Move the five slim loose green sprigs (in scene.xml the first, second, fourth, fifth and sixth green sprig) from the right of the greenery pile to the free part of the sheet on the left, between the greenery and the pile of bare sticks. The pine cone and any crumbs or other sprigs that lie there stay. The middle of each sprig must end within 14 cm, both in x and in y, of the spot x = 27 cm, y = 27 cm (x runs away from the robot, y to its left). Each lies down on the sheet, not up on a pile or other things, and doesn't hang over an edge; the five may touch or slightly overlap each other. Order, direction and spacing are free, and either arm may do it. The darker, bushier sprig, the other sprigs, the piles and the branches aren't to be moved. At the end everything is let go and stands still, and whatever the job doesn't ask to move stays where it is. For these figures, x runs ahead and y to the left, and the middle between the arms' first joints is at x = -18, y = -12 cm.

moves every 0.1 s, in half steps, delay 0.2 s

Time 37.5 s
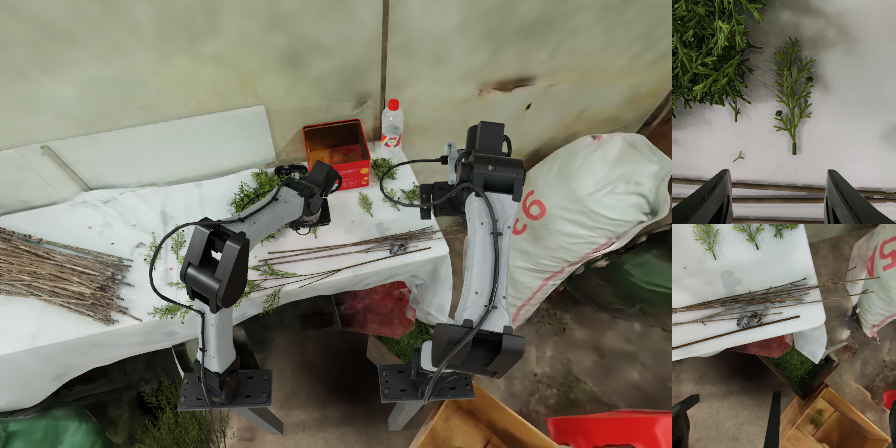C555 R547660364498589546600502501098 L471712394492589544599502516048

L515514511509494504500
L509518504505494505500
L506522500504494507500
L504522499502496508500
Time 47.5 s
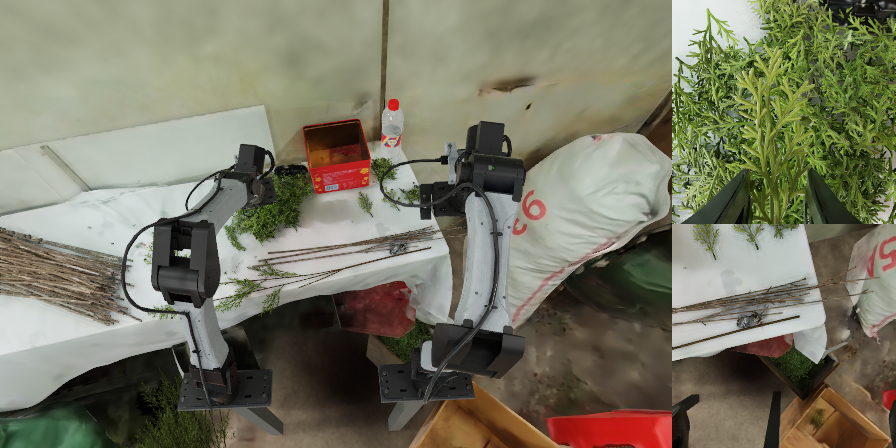C555 R547660364498589546600502501098 L434708413492583555598496519029

L431464520502518500490
L430468524502518500490
L429484522500518500490
L429494520496518499490
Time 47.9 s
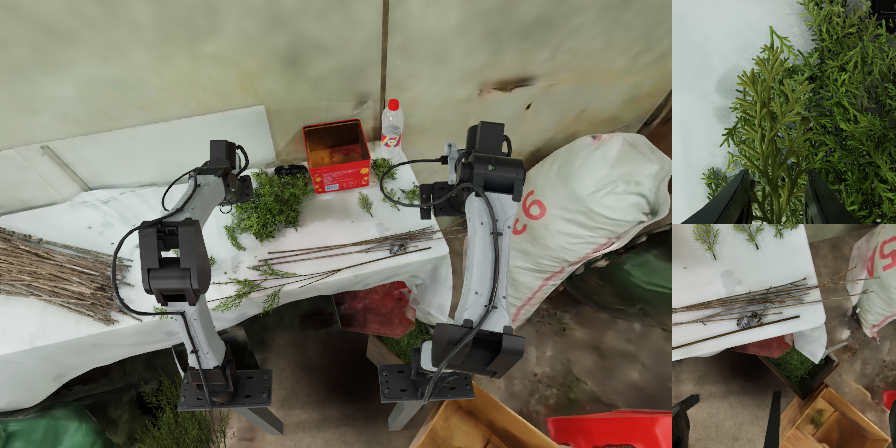C555 R547660364498589546600502501098 L420706414493584554599498516029

L429496520496518499490
L430490524498518500490
L429494522500518500490
L429502522500518500490
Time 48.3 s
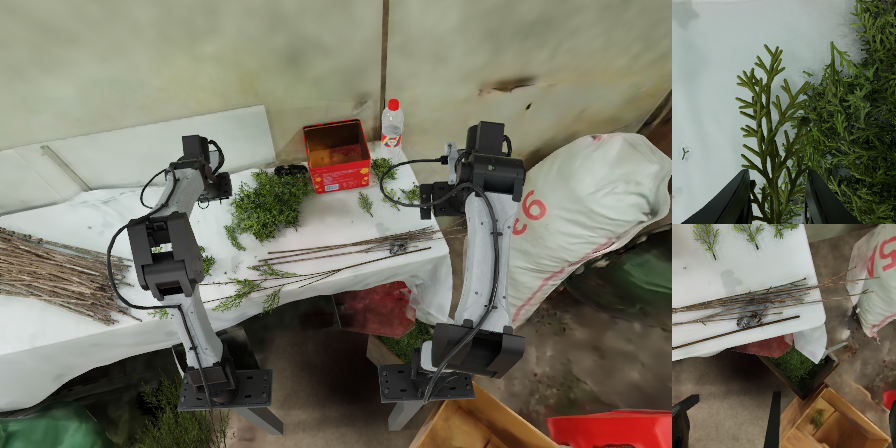C555 R547660364498589546600502501098 L406706416494586551599499514029

L431508520500518500490
L433522519500518498490
L437532520500516498490
L443536519500516498490
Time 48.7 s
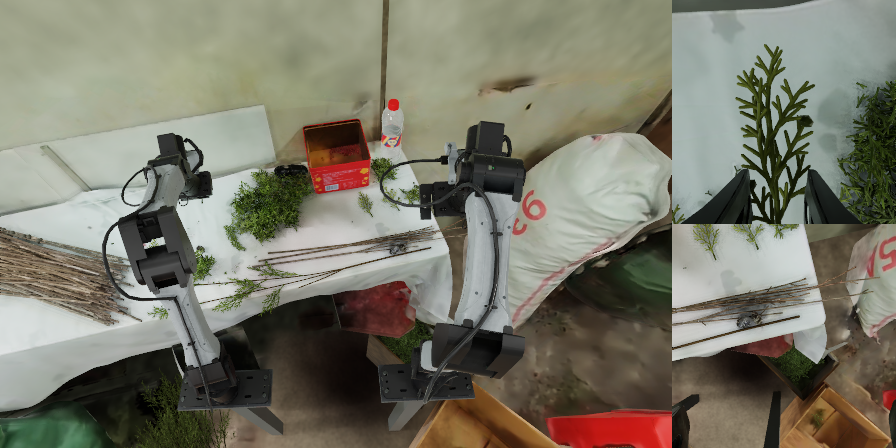C555 R547660364498589546600502501098 L392708418494587549599501511029

L451548517500514498490
L457554517502514500490
L461554518504514499490
L473560515503512497490
